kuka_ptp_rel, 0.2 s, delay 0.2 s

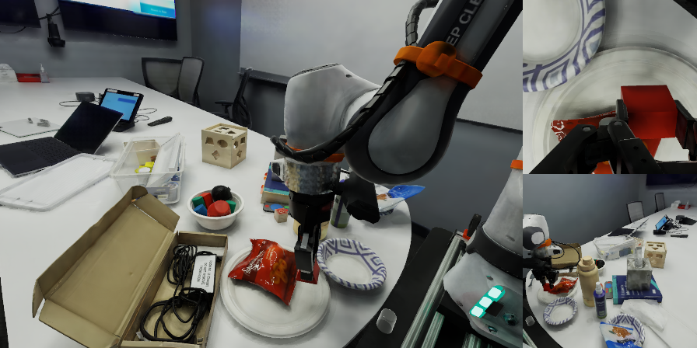R joints 5 0 35 -162 8 155 6, 251 219 87, -14 -3 -99, -44 90 4, 40. Camera 81 547 444, 62 -65 -44, -69 -72 8

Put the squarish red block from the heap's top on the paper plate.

PTP_REL {A1 1.08, A2 2.58, A3 -2.23, A4 0.22, A5 -4.11, A6 1.98, A7 2.71}
GRIP(0.2)
